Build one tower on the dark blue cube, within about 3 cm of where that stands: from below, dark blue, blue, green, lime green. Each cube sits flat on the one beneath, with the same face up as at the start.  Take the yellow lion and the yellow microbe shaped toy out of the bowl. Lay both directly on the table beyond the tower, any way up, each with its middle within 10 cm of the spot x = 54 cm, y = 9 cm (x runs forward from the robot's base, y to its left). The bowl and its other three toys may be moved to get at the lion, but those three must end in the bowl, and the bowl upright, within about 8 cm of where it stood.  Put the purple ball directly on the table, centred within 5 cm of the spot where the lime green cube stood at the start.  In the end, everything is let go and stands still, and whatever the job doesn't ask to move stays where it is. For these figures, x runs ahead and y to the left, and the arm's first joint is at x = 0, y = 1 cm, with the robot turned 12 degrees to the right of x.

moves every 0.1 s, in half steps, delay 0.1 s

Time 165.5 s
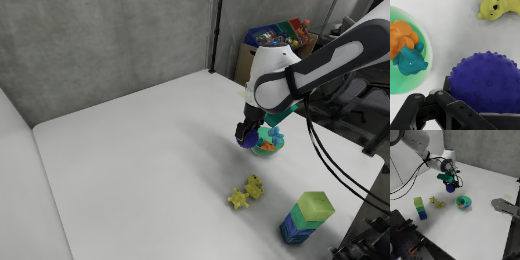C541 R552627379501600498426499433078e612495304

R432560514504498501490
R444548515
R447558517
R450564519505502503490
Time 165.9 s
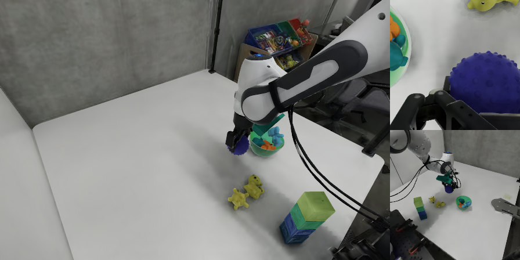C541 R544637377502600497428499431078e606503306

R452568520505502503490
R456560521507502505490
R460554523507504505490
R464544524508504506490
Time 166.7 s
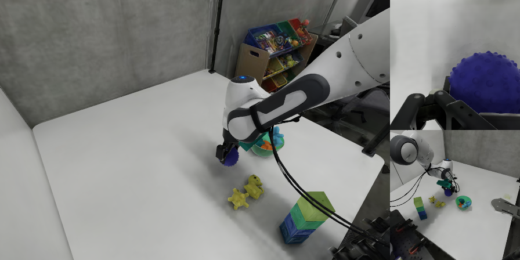C541 R538652377503600496428499431078e601516310

R480514522508502506490
R483512522508502506490
R484514520507504505490
R484512520507504505490
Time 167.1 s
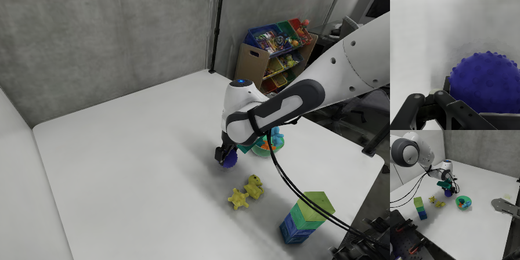C541 R538655377503600496428499431078e600518310

R484512520507504505490
R484506520508502506490
R485502519508502506490
R485498519508502506490
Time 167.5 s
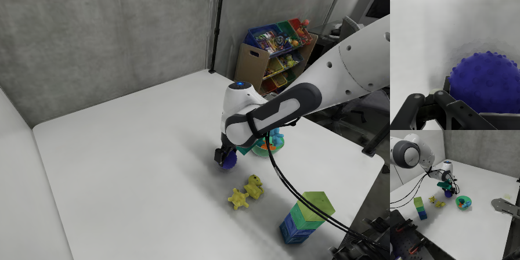C541 R537656377503600496428500431078e600519310

R485498519508502506490
R485498519508504506490
R485498519507504505490
R488500514505502503490
R492500509
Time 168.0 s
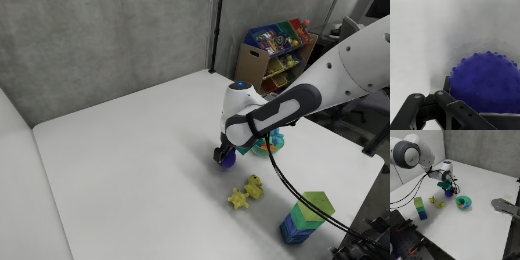C541 R536656379501600499427500432078e600520311

R497500505
hold
hold
hold
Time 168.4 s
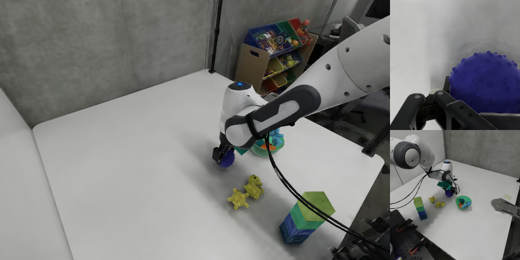C541 R535656380501600500427500432078e600520311

R502498501500500500514
R502500501500500500510
R501500498499500502510
R501500498499500502505
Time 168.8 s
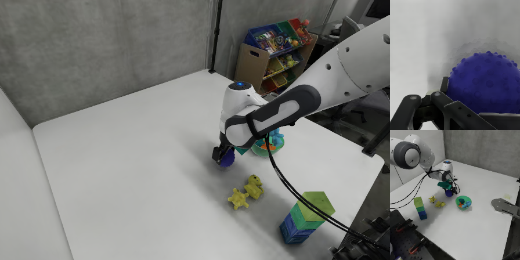C541 R535656380501600500427500432088e600520311

hold
hold
hold
hold
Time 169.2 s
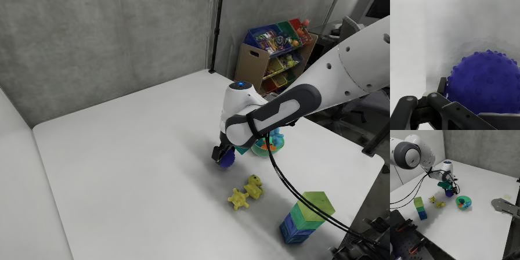C541 R535656380500600500427500432088e600519311

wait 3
R501480498
R501458498
R501422498
R503390495
R510366490
R517356482496500495500
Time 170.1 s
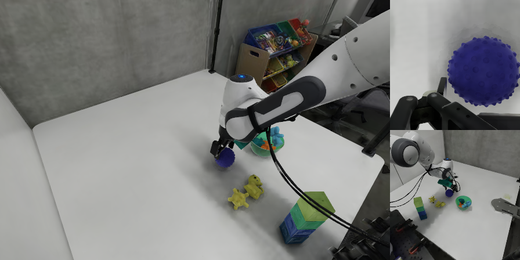C541 R533646383498600502427500432088e602515309

R521372476495500494500
R524392473495500494500
R524432473495500494500
R524462475493500495500
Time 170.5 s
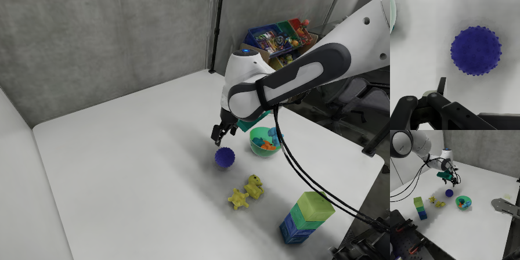C541 R533629383498600502427500432088e604506306

R523484477493500495500
R520492478493500495500
R518490481493500495500
R514488483495500497500
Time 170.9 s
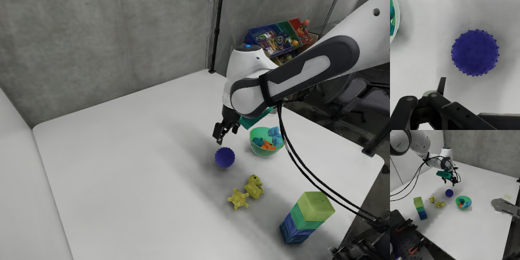C541 R534629382499600501427500432088e605503306

R512486486
R510486490
R505492493
R502496497
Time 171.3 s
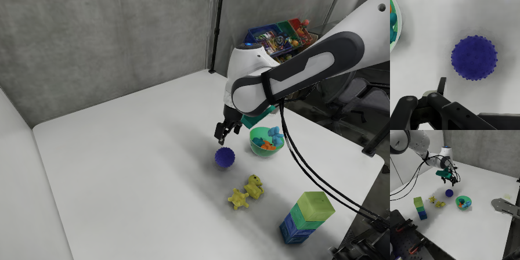C541 R535627380500600500427500432088e606502305

hold
R498504499
R497504501
R496504502
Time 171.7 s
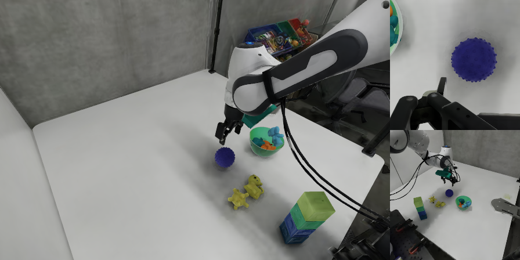C541 R536627379500600500427500432088e606501305

R496502502
R496502502
R496502502
R496502502
R496502502
R496502502
R498502503
R498502503
R498502503
R498502503
R498502503
R498502503
R498502503
R498502503
R498502503
R498502503
R498502503
R498502503
R498502503
hold
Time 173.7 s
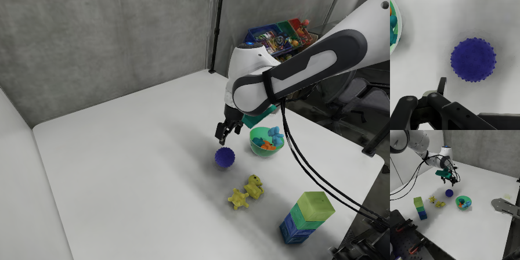C541 R536627379500600500427500432088e606501305

hold
hold
hold
hold
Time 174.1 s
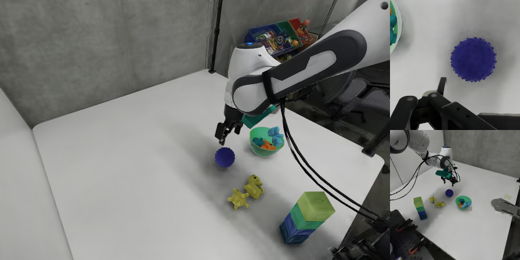C541 R536627380500600500427500432088e606501305

done
